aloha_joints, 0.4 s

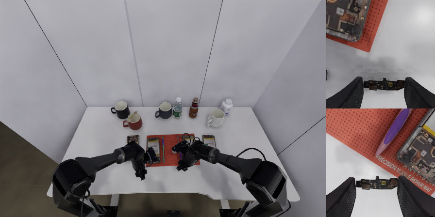R joints 42 95 -55 -2 45 6, 231 -90 45, 9 9 -99, 60 -80 -2, 46. L joints -40 92 -48 3 52 23, 201 147 30, -2 2 -100, -91 -40 1, 47. Camera -87 7 853, 66 3 -75, 2 -100 -2
[-0.695, 1.613, -0.843, 0.049, 0.901, 0.404, 0.47, 0.729, 1.652, -0.956, -0.038, 0.794, 0.113, 0.46]

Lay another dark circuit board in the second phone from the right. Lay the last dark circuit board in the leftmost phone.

[-0.649, 1.572, -0.880, 0.038, 0.952, 0.230, 0.43, 0.587, 1.757, -1.179, -0.036, 0.912, 0.154, 0.42]
